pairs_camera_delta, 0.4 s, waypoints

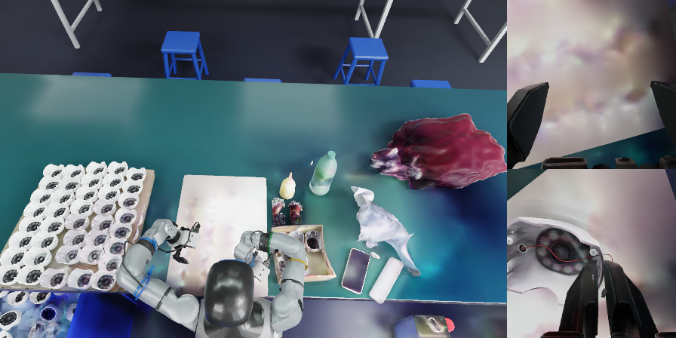R -26 378 1127, 5 61 79, -53 68 -50, 5. L -226 299 1104, 42 64 64, -25 76 -60, 81. Camera 1180, 2 -57 -82

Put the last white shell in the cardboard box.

R: position x=+0 y=-9 z=-15 rotation rx=+0.0 ry=+0.1 rz=+0.0 grip=-5 | L: position x=+0 y=+0 z=+0 grip=+1
